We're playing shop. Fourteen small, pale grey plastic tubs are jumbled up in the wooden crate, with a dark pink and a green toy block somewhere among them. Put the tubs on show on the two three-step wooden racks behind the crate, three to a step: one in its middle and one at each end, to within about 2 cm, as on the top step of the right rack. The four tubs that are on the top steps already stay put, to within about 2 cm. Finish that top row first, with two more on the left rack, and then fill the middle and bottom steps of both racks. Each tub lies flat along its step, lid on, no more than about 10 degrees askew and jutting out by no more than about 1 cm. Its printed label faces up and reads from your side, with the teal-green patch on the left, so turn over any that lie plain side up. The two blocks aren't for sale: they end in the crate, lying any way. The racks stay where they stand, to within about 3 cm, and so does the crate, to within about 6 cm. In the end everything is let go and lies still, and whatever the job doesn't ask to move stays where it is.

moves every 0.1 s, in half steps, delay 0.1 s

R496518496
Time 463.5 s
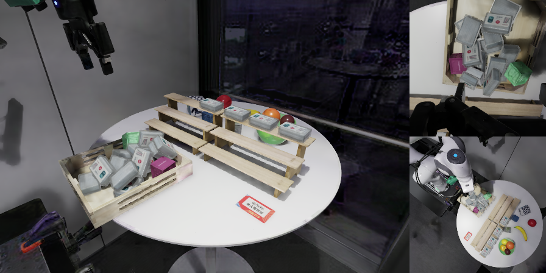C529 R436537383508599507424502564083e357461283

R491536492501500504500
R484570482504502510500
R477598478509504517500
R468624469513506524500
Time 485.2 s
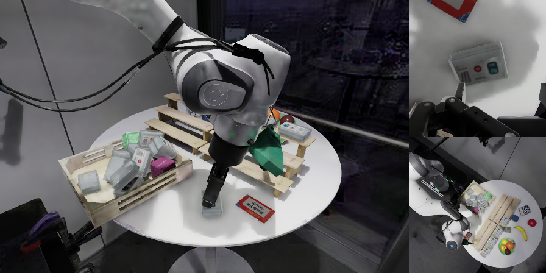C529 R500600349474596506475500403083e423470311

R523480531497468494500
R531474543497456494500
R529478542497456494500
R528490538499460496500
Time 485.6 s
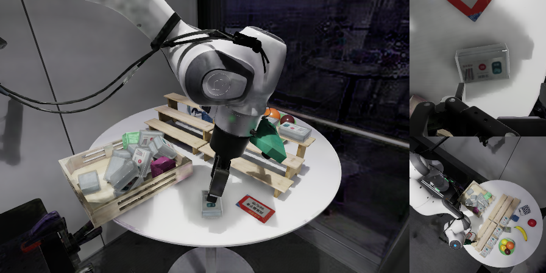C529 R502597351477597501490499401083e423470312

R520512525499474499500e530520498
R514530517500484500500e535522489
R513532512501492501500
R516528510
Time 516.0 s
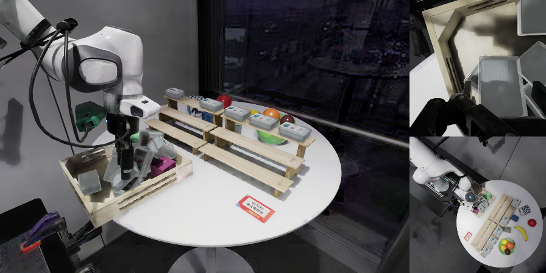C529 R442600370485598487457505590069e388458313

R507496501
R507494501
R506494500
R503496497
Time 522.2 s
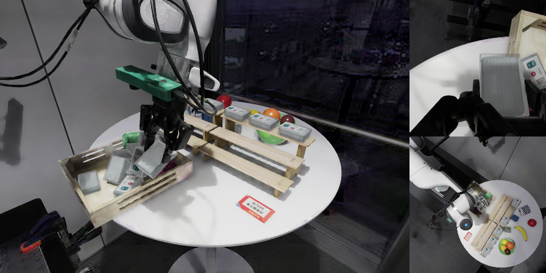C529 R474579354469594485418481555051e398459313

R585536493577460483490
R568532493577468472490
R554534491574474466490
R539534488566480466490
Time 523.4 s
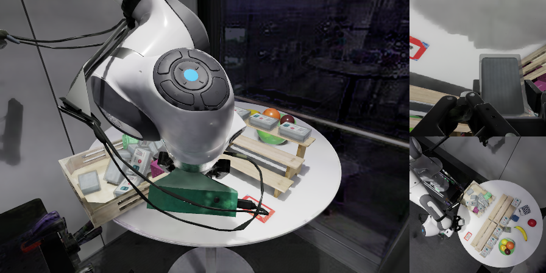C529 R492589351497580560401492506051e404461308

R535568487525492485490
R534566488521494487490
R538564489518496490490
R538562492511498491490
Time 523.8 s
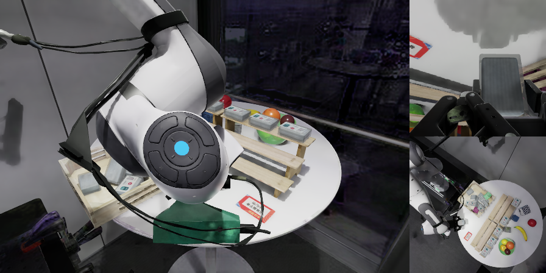C529 R493595350499573568400497502051e409463309

R537562494507500496490
R534556497
R531550497
R530540498
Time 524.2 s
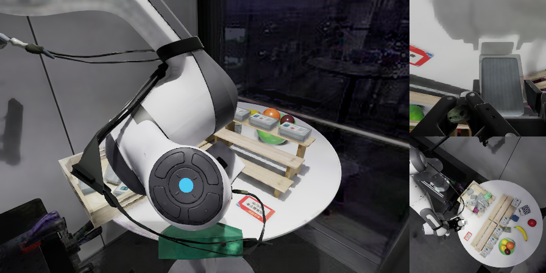C529 R494600349499571570400498501051e415465310

R528532497
R527528498
R525524497
R525524497
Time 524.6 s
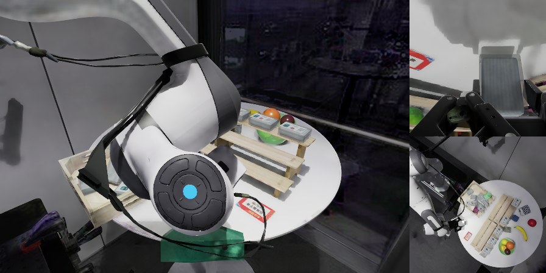C529 R494602349499571570400498501051e417467311

R525526497
R521526495
R515524495
R508516497
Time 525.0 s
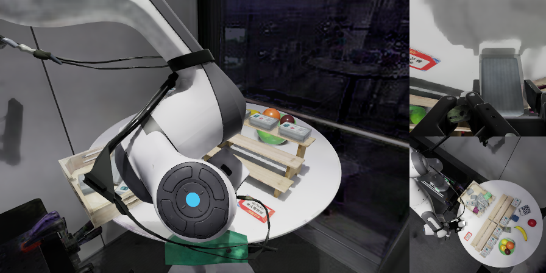C529 R497604349501570571400500501051e419468312

R503506500
hold
R497494503
R496494501
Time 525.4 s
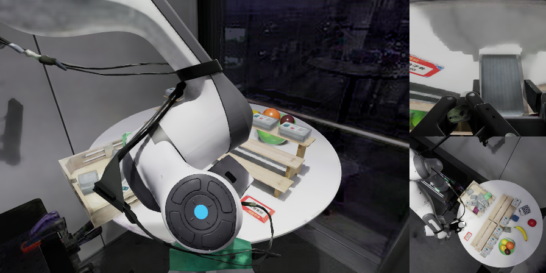C529 R498605349500570571400499501051e421469312

R497496500
R496496499
R497496497
R497496497
R497496497
R497496497
R497496497499500499532
R497496497499500499532
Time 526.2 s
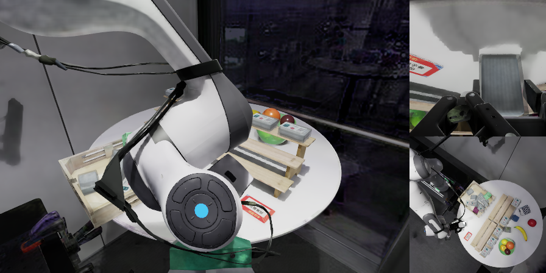C529 R498605349500570571400499501051e421469312

R496494499499500499532
R496494499499500499525
R494496500500500500514
R493498502
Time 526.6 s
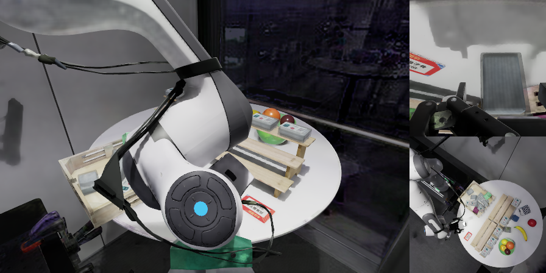C529 R498605349501570571400500501083e420469312

R494502500
R496502501
hold
hold
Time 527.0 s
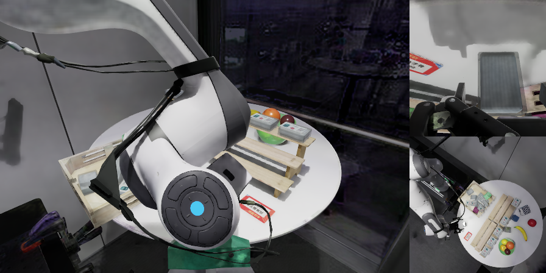C529 R497605349500570571400500501083e420469312

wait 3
R504504496489500500500
R508506491479500499500
R506504494459500499500
R497502500445498502500
R493496507436498503500
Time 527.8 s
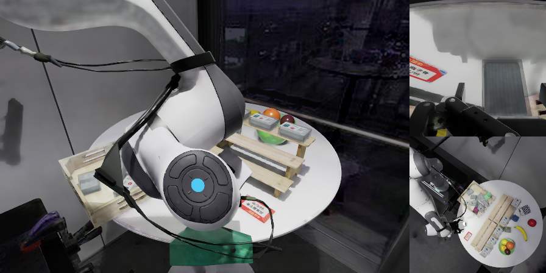C529 R499607348502578562400501501083e418468314

R492492511435498501500
R492494506436500500500
R491500497438500501500
R488506489441502501500
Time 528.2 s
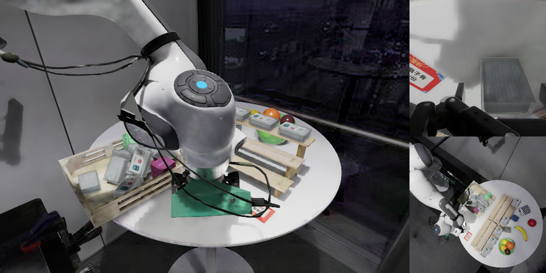C529 R498606351501596529400501500083e411466319

R488510483441502501500
R494510483436502500500
R503508483434502500500
R508508486432502501500
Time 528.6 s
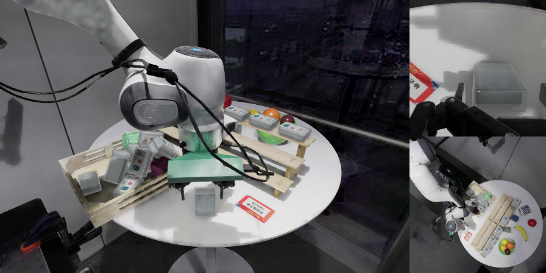C529 R495606350501600503400501499083e408466323

R518510487428502503500
R529512484424500501500
R538514484419500500500
R541516484419500497500
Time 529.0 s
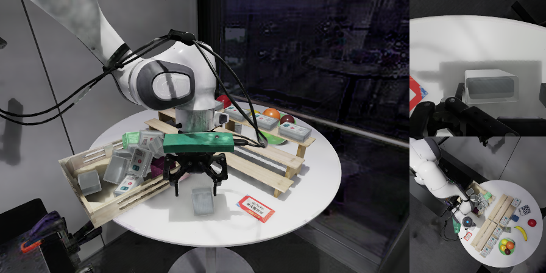C529 R492605350499595469400498499083e407469333

R544516484424500496500
R544514484431500494500
R542510482439500494500
R542506482449500495500
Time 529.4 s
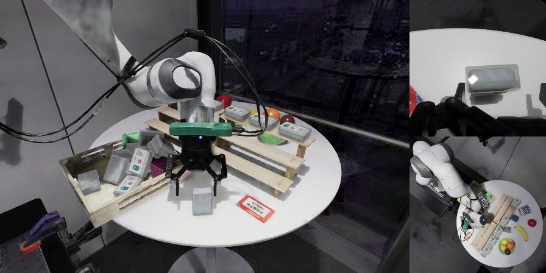C529 R492607351498582443400497499083e408477346

R541500484459500494500
R538496484467500494500
R534494482476500493500
R529492484481500493500e514526517
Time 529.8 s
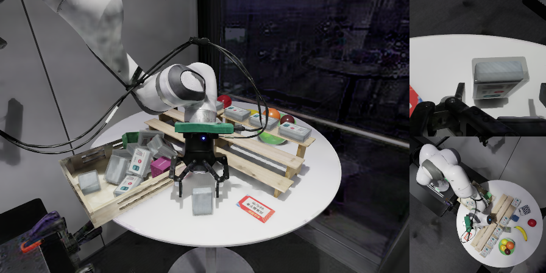C529 R494608351498576435400497499083e409483352

R527492484484500493500
R524494484486500495500
R520500488489500497500
R515504493493500499500
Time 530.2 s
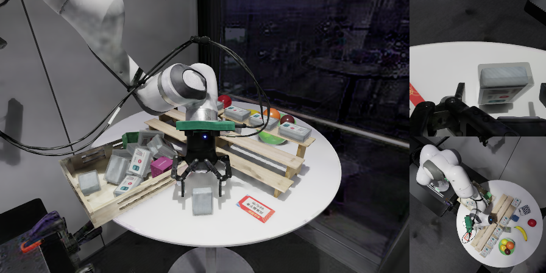C529 R496606349500572431400499499083e410484353

R511508494
R506506497
hold
R496498504
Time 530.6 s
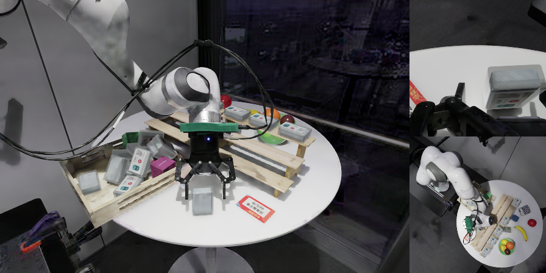C529 R498607348501570429400500499083e411486354

R494496506
R494496503
R494496500
R494496500
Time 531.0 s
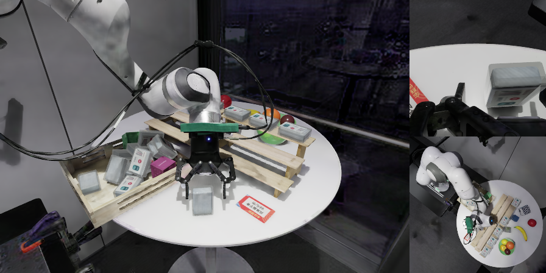C529 R498607349501570429400500499083e411487355

R496496499
R494496500
R494496500
R494496500500500500460
R494496500500500500460
R494498497500500500460
R497500497500500500460
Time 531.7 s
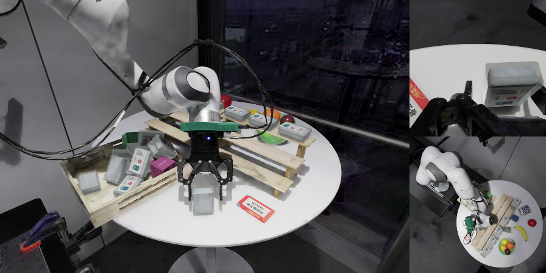C529 R498607349500570429400500499053e411486354

R496502496500500500460
R497502497500500500460
R497502497500500500460
hold
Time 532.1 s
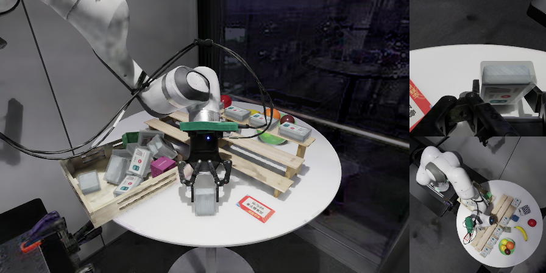C529 R497607349500570429400500499052e411486354

hold
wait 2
R501492501504500501490
R501482501509498503490
R500482503527496512490
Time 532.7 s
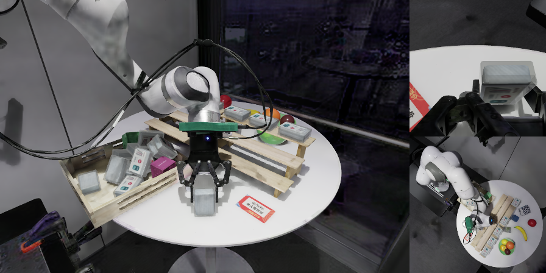C529 R497606348500570429400499499052e411485353

R500484503546492522490
R500492503569488533490
R497498500584486539490
R496502501593484539490
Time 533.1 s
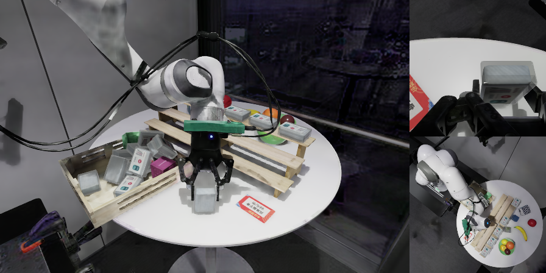C529 R497605349495582443401490494052e412480346

R497502503593484536490
R497506509588484529490
R499510513584484525490
R502516518578484520490
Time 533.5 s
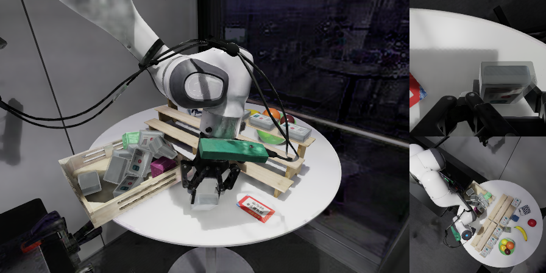C529 R496605347480596483405477480052e416472330

R505518518575484517490
R507518518571486513490
R507516515567486511490
R510518515561488512490
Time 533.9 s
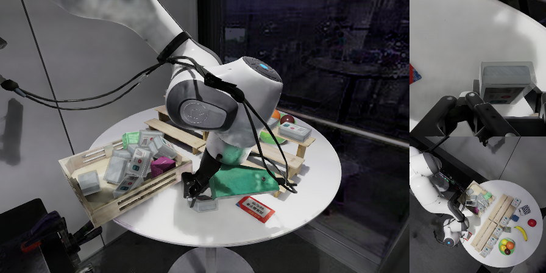C529 R495606348471594517409478464052e420472322

R513522515558490512490
R520526517553492509490
R527528518551492508490
R531528519545494505490
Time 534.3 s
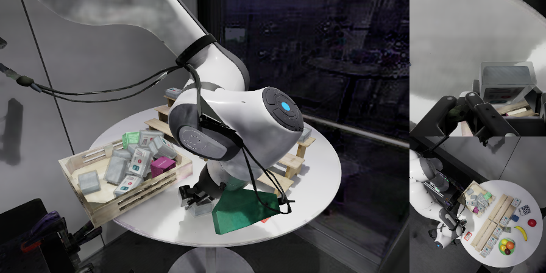C529 R492607348464585538412484455052e425473317

R534528519543496505490
R536530518537496502490
R534530516531498502490
R534534516523500500490
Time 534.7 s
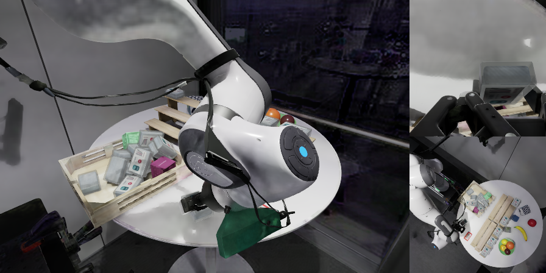C529 R492609349460576552414489450052e430477314

R534536516517500500490
R533530515513500498490e539536494
R533524515513502498490e534532494
R533518512513502498490
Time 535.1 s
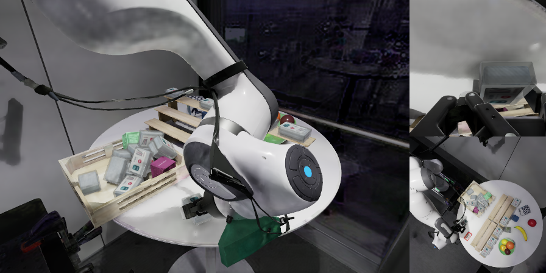C529 R492611350459574554415490449052e433479313

R533518506511502497490
R534518505508502497490
R533520506508502497490
R528518508508502497490
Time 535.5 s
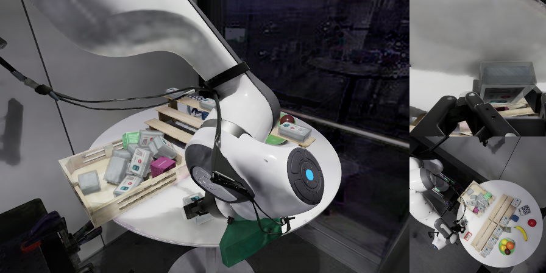C529 R494611350460573555414492449052e434480313

R520518505507502498490
R510512504
R503504503
R503502503
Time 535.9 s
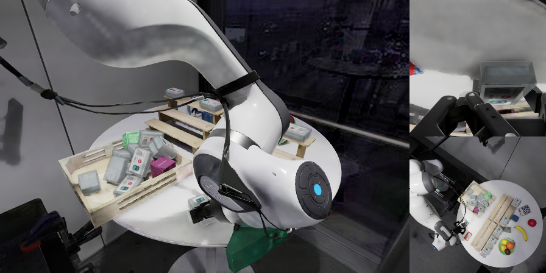C529 R496613350460571558414494449052e436482313

R503504503
R501504501
hold
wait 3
R500502500497500500532
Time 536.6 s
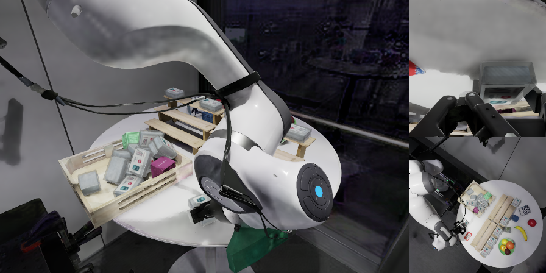C529 R496613351461571558414494449052e436482313

R500502500497500500532
R500502500497500500532
R497500500499500501525
R494496500500500503514
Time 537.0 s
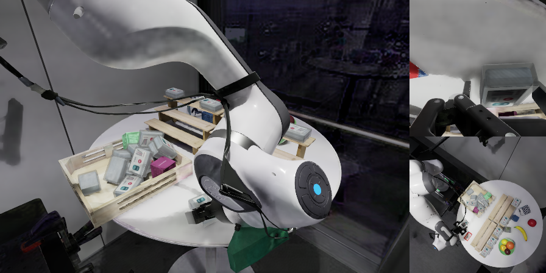C529 R497614351461572557414494449081e436482313

R497494497
R497492497
R497492497
R497492497
R497492497
R497492497
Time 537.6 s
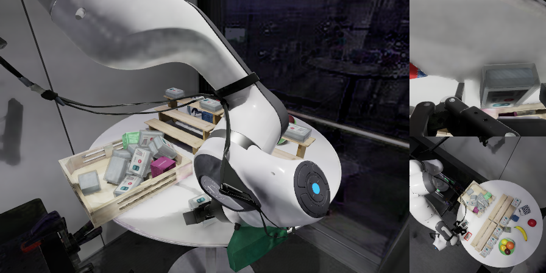C529 R497614351461572557414494449083e436482313

R497492497
R497494497
R503478491
R507462487
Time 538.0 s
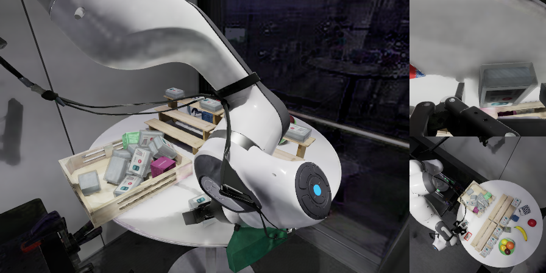C529 R496613351460572558414493450083e436482313

R512454484494504500500
R514452480487510502500
R508456480472526506500
R500460480458538509500
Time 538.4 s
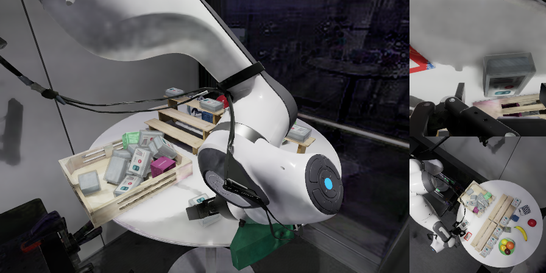C529 R500608349462572558412491454083e435480313

R488468486442558511500
R477472492431574511500
R465474499429584507500
R458472501432590504500
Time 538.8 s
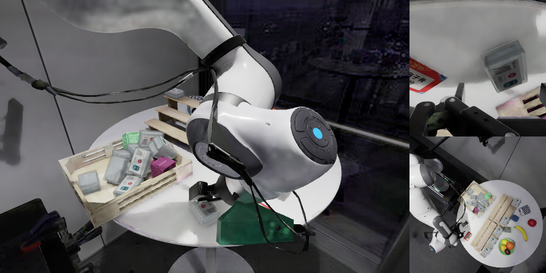C529 R503604348474585545404473496083e425473315

R456472497441592498500
R457472492446592493500
R462472488455588490500
R463472489460586487500
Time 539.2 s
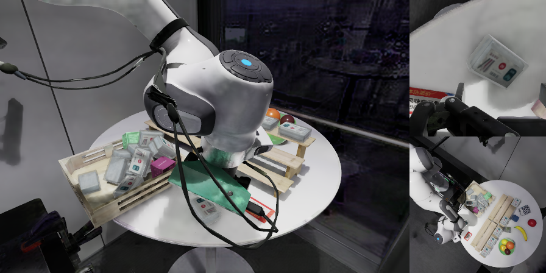C529 R500601349489595528413477543083e414466318

R469474492469576484500
R472474495474568481500
R476482496483554481500
R479486499488542483500
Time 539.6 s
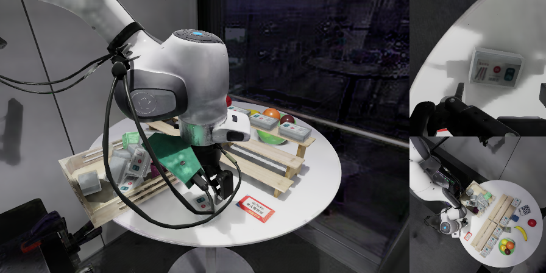C529 R497598348503599512438493578083e405463316

R484500499494524486500
R489512500497510489500
R492510500500500492500
R494506500498498493500
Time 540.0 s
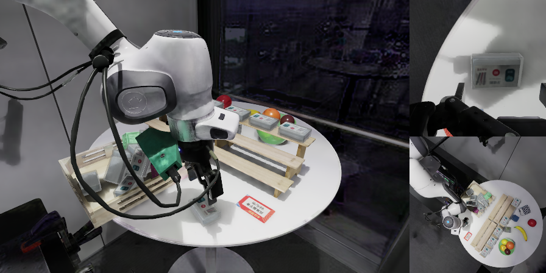C529 R496599348508599507451498587083e403462316

R497502503498496493500
R499500504498496493500
R499500504498496493500
R499500504498496493500
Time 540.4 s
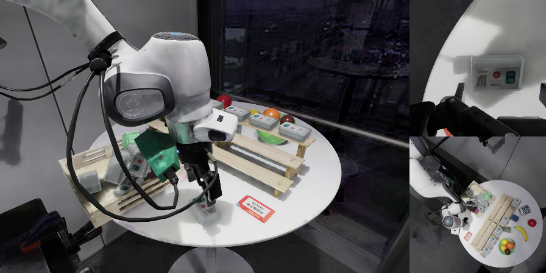C529 R496599348509599507452498588083e403462316

R497502503499496496500
R496500501
hold
hold
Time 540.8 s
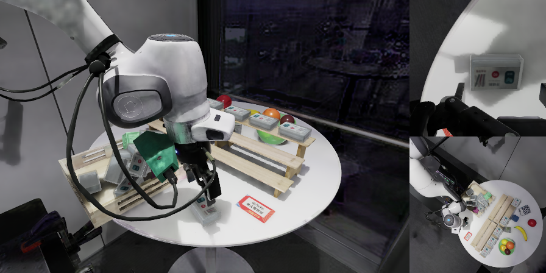C529 R495600349511599506450500587083e403462316

R500496497
hold
hold
hold
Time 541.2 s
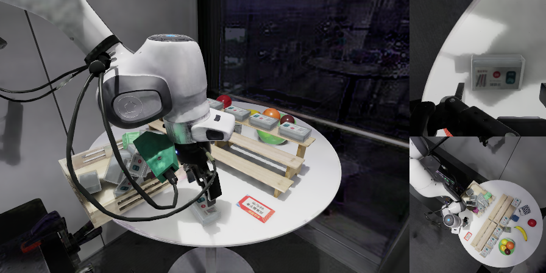C529 R495600348511599506450500587083e403462316

hold
R500516506
R503534508500498500500
R504548510
R507560510
R510560510
R513556507
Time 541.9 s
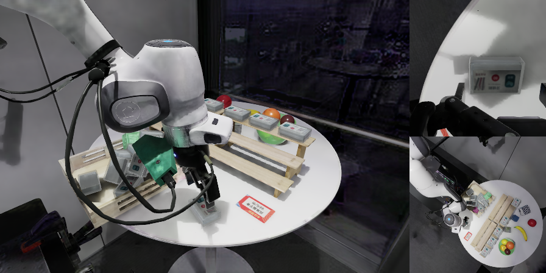C529 R495603349511599506450500587083e404462317

R514546505
R516538504
R517530505
R517526505
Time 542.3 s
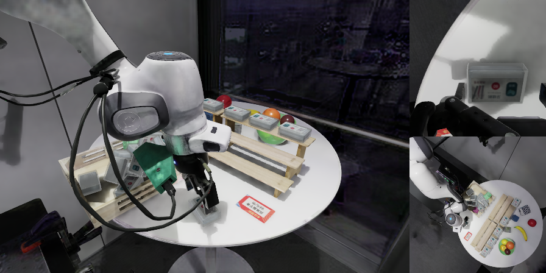C529 R494607349511599506450501587083e406464320

R517524505
R518526504
R518526504
R518528504
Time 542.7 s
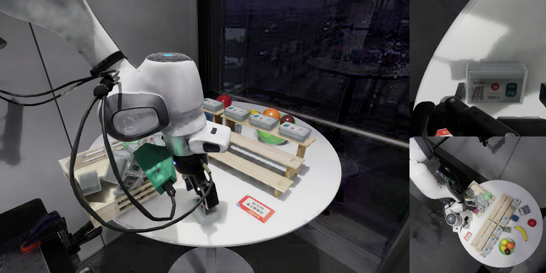C529 R494607349511599506450501587083e406464320

R518528504
R517528505
R519528507
R520528505
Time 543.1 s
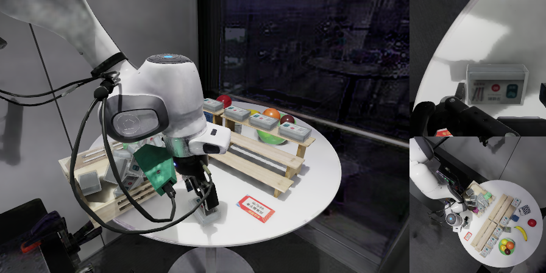C529 R494608349511599506450501587083e407464321

R520528505
R520528505
R520528505
R520528505
